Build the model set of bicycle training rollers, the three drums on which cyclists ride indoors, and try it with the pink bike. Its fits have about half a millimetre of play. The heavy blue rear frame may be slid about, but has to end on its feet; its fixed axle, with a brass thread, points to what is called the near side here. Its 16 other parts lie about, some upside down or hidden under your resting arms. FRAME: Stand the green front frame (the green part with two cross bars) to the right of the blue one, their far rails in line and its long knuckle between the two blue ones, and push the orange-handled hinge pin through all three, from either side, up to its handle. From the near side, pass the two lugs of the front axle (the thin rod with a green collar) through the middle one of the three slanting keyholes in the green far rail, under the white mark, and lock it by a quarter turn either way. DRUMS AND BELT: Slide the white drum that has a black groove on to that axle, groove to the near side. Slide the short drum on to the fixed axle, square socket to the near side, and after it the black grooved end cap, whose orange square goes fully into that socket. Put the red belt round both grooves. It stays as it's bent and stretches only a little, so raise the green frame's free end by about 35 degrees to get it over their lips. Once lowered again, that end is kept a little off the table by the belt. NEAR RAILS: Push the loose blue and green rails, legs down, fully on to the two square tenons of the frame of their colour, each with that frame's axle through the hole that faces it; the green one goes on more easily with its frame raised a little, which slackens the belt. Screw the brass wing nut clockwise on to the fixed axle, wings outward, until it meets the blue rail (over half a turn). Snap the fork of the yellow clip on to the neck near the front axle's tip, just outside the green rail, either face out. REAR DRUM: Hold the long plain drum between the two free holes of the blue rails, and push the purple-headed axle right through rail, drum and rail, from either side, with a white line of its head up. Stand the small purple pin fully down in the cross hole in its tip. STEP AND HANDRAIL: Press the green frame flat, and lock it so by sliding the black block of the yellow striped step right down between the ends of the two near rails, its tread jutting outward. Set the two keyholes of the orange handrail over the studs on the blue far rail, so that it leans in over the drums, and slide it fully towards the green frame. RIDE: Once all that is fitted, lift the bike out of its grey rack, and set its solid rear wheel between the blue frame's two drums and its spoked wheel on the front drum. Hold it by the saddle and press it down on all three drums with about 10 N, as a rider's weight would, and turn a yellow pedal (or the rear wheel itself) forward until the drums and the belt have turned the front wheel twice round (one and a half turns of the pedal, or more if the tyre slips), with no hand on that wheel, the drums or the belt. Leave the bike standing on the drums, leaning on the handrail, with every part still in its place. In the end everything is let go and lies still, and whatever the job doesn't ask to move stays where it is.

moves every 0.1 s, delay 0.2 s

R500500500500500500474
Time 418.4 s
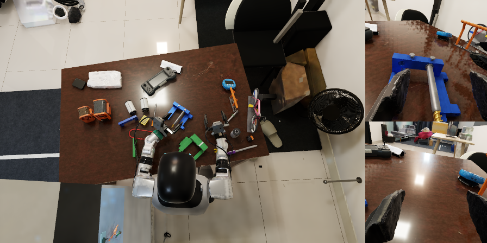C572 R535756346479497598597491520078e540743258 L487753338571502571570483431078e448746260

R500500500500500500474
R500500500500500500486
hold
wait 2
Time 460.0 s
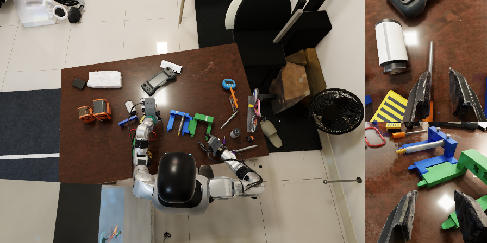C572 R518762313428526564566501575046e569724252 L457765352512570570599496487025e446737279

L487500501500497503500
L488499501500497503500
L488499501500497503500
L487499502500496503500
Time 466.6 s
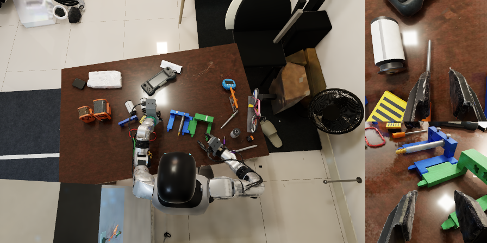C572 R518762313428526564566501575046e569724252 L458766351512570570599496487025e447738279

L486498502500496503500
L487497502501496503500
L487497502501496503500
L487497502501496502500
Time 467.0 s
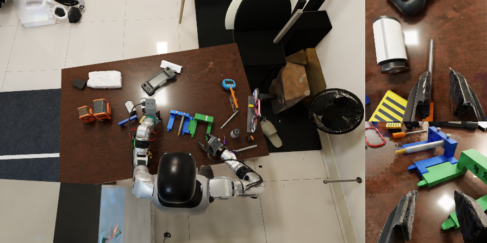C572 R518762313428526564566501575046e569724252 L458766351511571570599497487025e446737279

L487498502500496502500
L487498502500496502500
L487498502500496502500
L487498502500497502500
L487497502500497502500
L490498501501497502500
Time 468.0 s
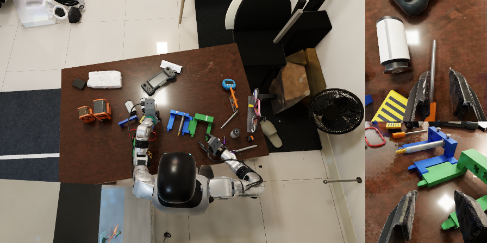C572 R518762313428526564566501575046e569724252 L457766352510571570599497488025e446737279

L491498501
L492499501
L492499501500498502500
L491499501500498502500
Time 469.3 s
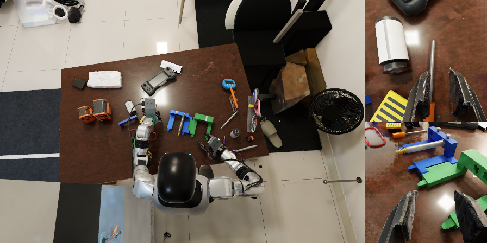C572 R518762313428526564566501575046e569724252 L457766352510571570599497488025e446737279

L491498501500498502500
L491498502
L491498502501497502500
L491498502501497502500
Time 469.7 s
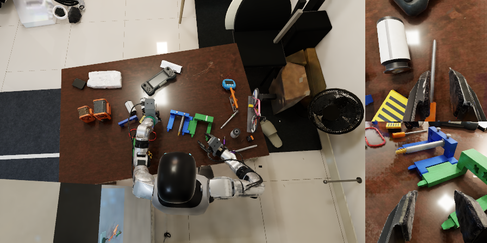C572 R518762313428526564566501575046e569724252 L456766352510571570599497488025e446737279

L492498502
L491498501
L491498501
L491498501
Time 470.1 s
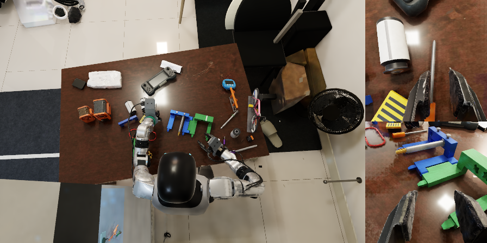C572 R518762313428526564566501575046e569724252 L457766352510570570599497488025e446737279

L491499501
L491499501
L493499501
L494499500
L494499500
L494499500
L494500500
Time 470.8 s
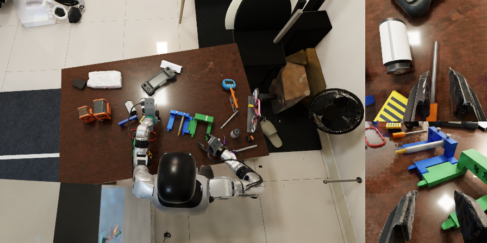C572 R518762313428526564566501575046e569724252 L456766352509570571599498489025e446737279

L494500500
L496500500
L496500500
L496500500
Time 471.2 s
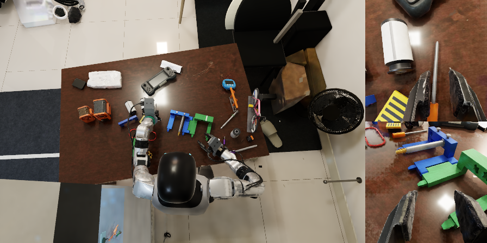C572 R518762313428526564566501575046e569724252 L455766352508570571599498490025e446737279

L496500500
L496500500
L497500500
L498500500
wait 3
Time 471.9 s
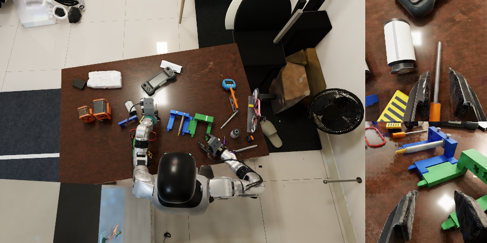C572 R518762313428526564566501575046e569724252 L455766352507570571600499490025e446737279

L500505502
L500509504
L500511505
L502508504
L502505504
L503505505
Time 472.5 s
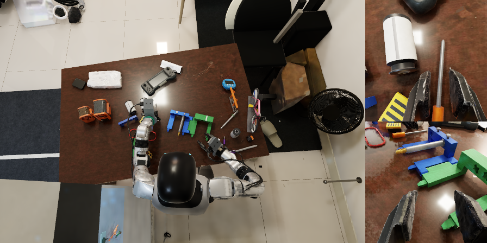C572 R518762313428526564566501575046e569724252 L454769353506571570600499492025e446737279

L503505505
L503504505
L504504504
L503502503
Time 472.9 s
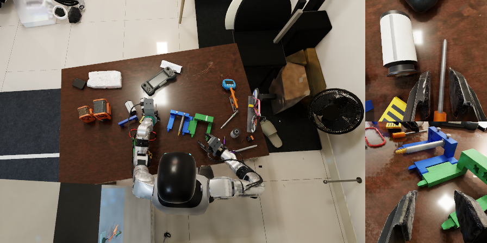C572 R518762313428526564566501575046e569724252 L454771354506571570600499492025e446737280

L504500502
L504498502
L503498502
L503499501
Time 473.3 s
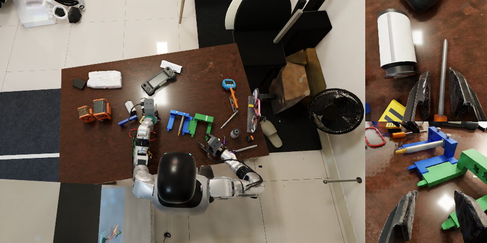C572 R518762313428526564566501575046e569724252 L454772354506571571600499492025e447737280

L503499501
L503499501
L503499501
L503499501
L503499501
L503499501
L503499501
L503499501
L502499501
L501499501
L501499501
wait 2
L501499501500501500476
L500500500500501500476
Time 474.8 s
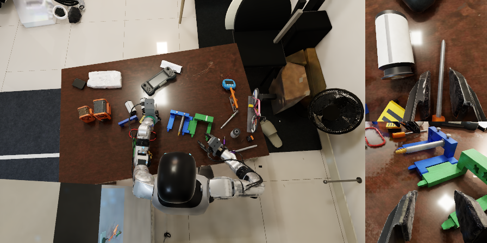C572 R518762313428526564566501575046e569724252 L454772354507570571600499491025e447737280

L500500500500501500489
hold
hold
hold
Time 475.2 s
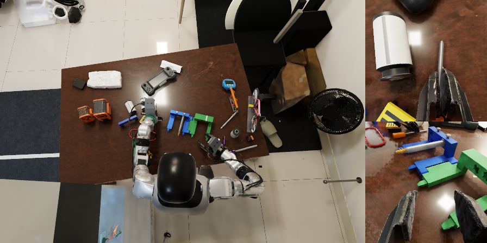C572 R518762313428526564566501575046e569724252 L455772355508570571599499490006e447737280

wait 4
L499490500
L500480500
L501471500
L502467500
L501466499
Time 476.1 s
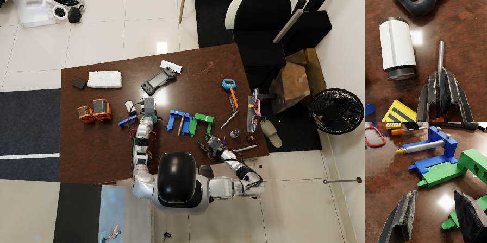C572 R518762313428526564566501575046e569724252 L454768354507571570599500490005e446736281

L501466499499499498496
L501477499
L501490499
L502499498
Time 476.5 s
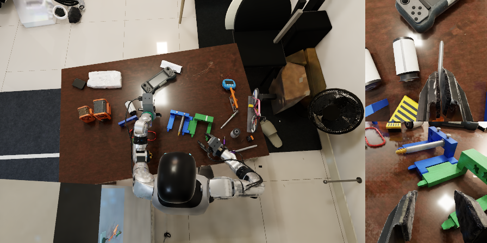C572 R518762313428526564566501575046e569724252 L454756355507570571600500491005e446733284

L502498500
L502498500
L503499500
L502499500
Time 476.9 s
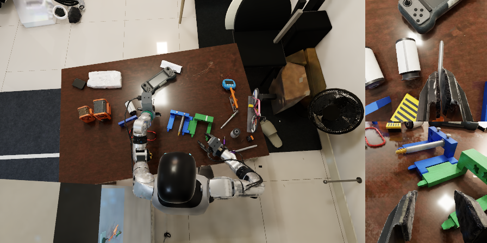C572 R518762313428526564566501575046e569724252 L454756355507571570600500491005e446733285

L502499500
L502499500
L502499500
L502499500
L502499500
hold
L502499500501501501496e500501499
L506499500502502502496e500503497
L512500499505503505496e501506494
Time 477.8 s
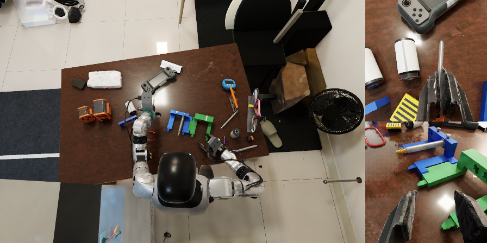C572 R518762313428526564566501575046e569724252 L454755355507571570600499491005e446733285

L519500497507504506496e501509491
L528499494509505507496e501511488
L536498490510506505496e502512486
L545499483510507503496e503513484
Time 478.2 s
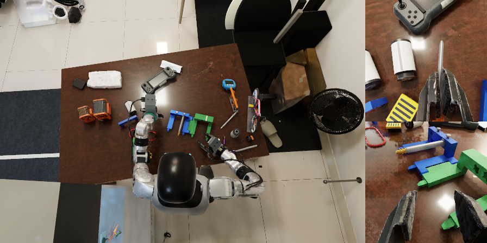C572 R518762313428526564566501575046e569724252 L459756353505566575599507488005e447736282

L550500475509507500496e503514481
L554500467507507496496e503514480
L555501459504506492496e503513478
L553502451501506489496e503512477
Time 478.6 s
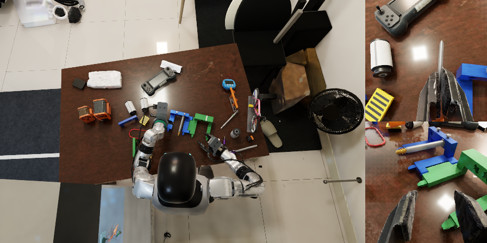C572 R518762313428526564566501575046e569724252 L472756346508559580598511482005e447740276

L549503446497505488496e504511477
L543503443493504487496e504510478
L536502444491502487496e504508479
L530503446489502488496e503506481
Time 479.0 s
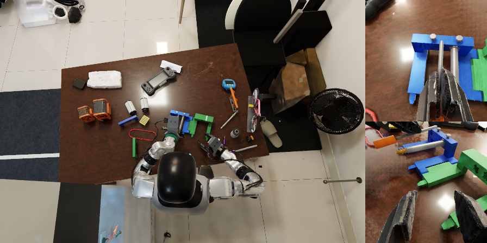C572 R518762313428526564566501575046e569724252 L488758329519558580597501477005e447744268

L524503453489502490496e504505483
L517502462490502492496e503504487
L511502474493501495496e503503491
L506501486496501497496e502501495
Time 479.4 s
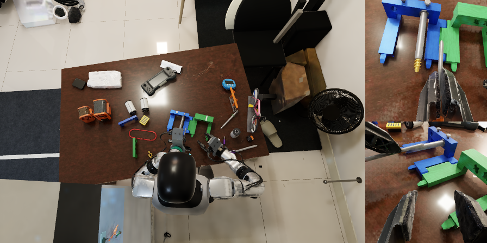C572 R518762313428526564566501575046e569724252 L497758311528564572596485476005e448746262

L503502493
L502502495
L502503496
L502503496
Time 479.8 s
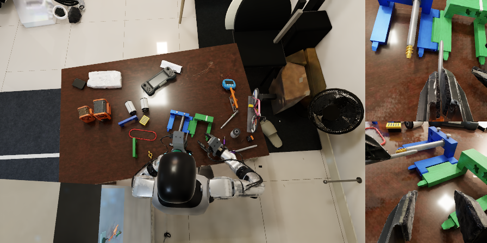C572 R518762313428526564566501575046e569724252 L498758308530565570595482476005e448746260

L502503497
L502503496
L502503496
L502503496
L501502497
L502502497
L501502497
L501502497
L501502497
L501511497
L501518497
L501522498
L501515499
L501512499
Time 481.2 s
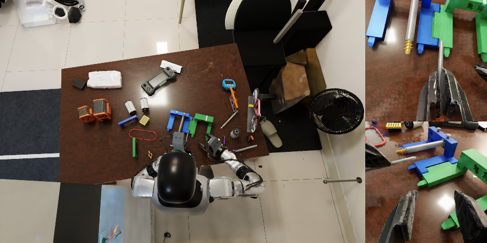C572 R518762313428526564566501575046e569724252 L498761308531566569595482475005e447746259

L501512498
L501513497
L500512497
L500511497
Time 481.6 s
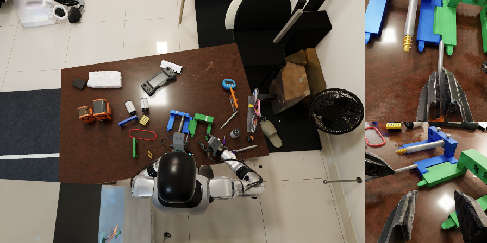C572 R518762313428526564566501575046e569724252 L498765308531565569595482475005e446746257

L501511497
L501510497
L501508497
L501505497
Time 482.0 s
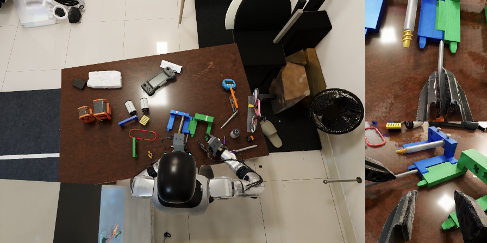C572 R518762313428526564566501575046e569724252 L498768308531565569595482475005e446746256

L501504497
L501503497
L501502497
L501502496
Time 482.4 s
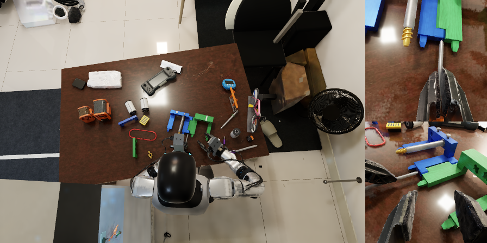C572 R518762313428526564566501575046e569724252 L498769308530566569595482476005e446746256

L501502496
L501502497
L501502497
L501502496
L501502496
L501502497
L501502497
L501502497
L501502497
L501502497
L501502497
L501501498
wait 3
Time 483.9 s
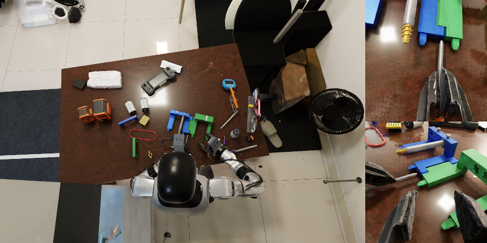C572 R518762313428526564566501575046e569724252 L499770308530566569595482476005e446746256

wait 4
L499502501
L499503503
L499503504499500501496
L498503505
L498502504
L499501502
hold
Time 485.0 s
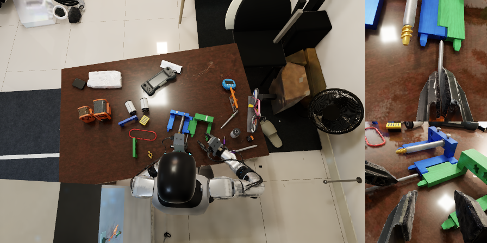C572 R518762313428526564566501575046e569724252 L498771308530567569595483476005e446746256

hold
L500500503500500499505
L500500504
L501500505
L501499505
L501499505
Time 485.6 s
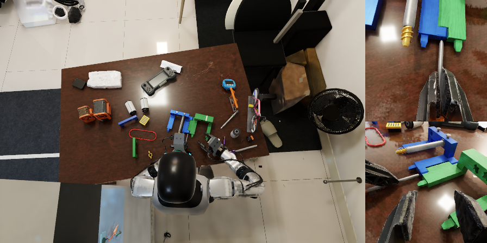C572 R518762313428526564566501575046e569724252 L498771309530567568595482475005e446746257

L501499505
L501500505
L501499505
L501500506
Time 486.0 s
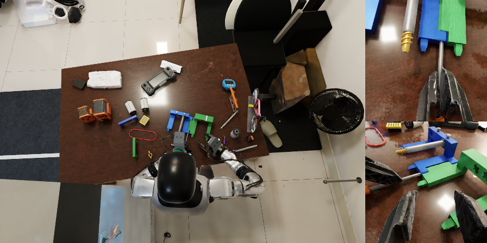C572 R518762313428526564566501575046e569724252 L499771311530567568595482476005e447746258

L500499506
L500499507
L500499507
L500499507
